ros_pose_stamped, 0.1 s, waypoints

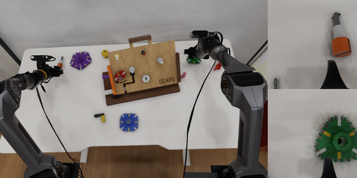R 561 -270 76, 38 -4 -92, -8 -100 1, 42. L 506 468 59, 69 0 -72, 0 -100 0, 45. Camera 14 -10 873, 41 6 -91, 2 -100 -6
right_pose: {position: {x: 0.5612, y: -0.2700, z: 0.0759}, orientation: {x: 0.980, y: -0.038, z: 0.194, w: 0.014}}
right_gripper: {position: 0.0424}
left_pose: {position: {x: 0.5058, y: 0.4681, z: 0.0589}, orientation: {x: -0.928, y: 0.000, z: -0.373, w: 0.002}}
left_gripper: {position: 0.0446}

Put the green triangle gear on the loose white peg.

right_pose: {position: {x: 0.5675, y: -0.2734, z: 0.0764}, orientation: {x: 0.978, y: -0.041, z: 0.204, w: 0.012}}
right_gripper: {position: 0.0434}
left_pose: {position: {x: 0.5056, y: 0.4684, z: 0.0588}, orientation: {x: -0.928, y: 0.001, z: -0.373, w: 0.002}}
left_gripper: {position: 0.0445}
